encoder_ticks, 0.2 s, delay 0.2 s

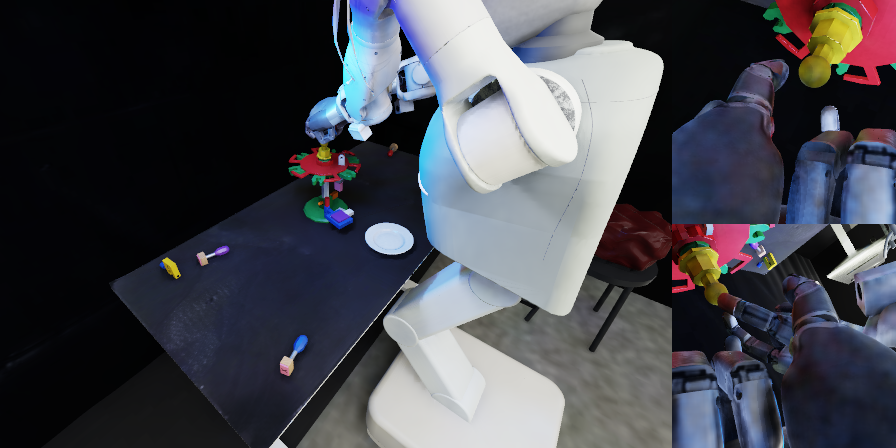R joints 148 -32 -67 120 -31 -35 0, 444 -40 304, 12 60 -79, -99 0 -15, 60, tips -54 -59 203, -53 -133 204, -26 -75 100, -5 -78 93, 13 -85 83. L joints 144 1 -59 108 16 -51 -31, 502 16 268, 36 -34 -87, 69 72 0, 46, tips -48 69 198, -47 124 199, -25 77 99, -4 79 94, 15 84 84. Camera -80 660 622, 51 -60 -62, -77 -64 0
3734,1688,1285,3415,1698,1652,2053,60,-54,-59,203,-53,-133,204,-26,-75,100,-5,-78,93,13,-85,83,3692,2059,1381,3274,2226,1472,1700,46,-48,69,198,-47,124,199,-25,77,99,-4,79,94,15,84,84

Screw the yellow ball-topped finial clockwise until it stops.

3734,1688,1285,3415,1698,1652,2053,63,-54,-60,203,-52,-132,204,-26,-76,100,-5,-78,93,13,-85,83,3693,2102,1373,3263,2298,1448,1717,49,-48,69,198,-47,124,199,-25,77,99,-4,79,94,15,84,84
